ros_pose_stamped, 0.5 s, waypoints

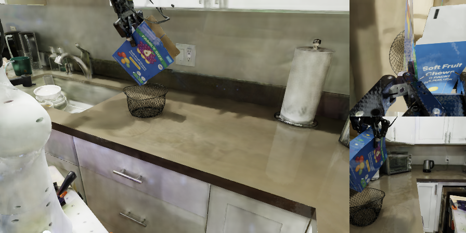R 503 254 322, 29 -15 -94, -94 -25 -25, 48. Camera -29 -479 452, 63 63 -45, 71 -70 1
pose: {position: {x: 0.5026, y: 0.2543, z: 0.3216}, orientation: {x: -0.772, y: 0.613, z: -0.164, w: 0.031}}
gripper: {position: 0.0481}

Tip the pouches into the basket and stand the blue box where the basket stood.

pose: {position: {x: 0.4953, y: 0.3098, z: 0.3115}, orientation: {x: -0.782, y: 0.599, z: -0.026, w: 0.173}}
gripper: {position: 0.0476}
